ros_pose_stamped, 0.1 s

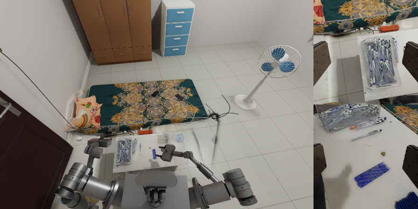R 365 -17 176, 28 77 -58, 93 -37 -4, 78. L 373 436 408, 59 -1 -81, -1 -100 0, 78. Camera -87 4 1498, 62 1 -79, 3 -100 1
right_pose: {position: {x: 0.3648, y: -0.0172, z: 0.1758}, orientation: {x: -0.740, y: -0.491, z: -0.369, w: 0.274}}
right_gripper: {position: 0.0780}
left_pose: {position: {x: 0.3725, y: 0.4364, z: 0.4080}, orientation: {x: 0.951, y: -0.006, z: 0.308, w: 0.002}}
left_gripper: {position: 0.0779}

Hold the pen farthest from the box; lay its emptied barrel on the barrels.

right_pose: {position: {x: 0.3656, y: -0.0184, z: 0.1445}, orientation: {x: -0.728, y: -0.527, z: -0.354, w: 0.260}}
left_pose: {position: {x: 0.3725, y: 0.4364, z: 0.4080}, orientation: {x: 0.952, y: -0.007, z: 0.307, w: 0.003}}
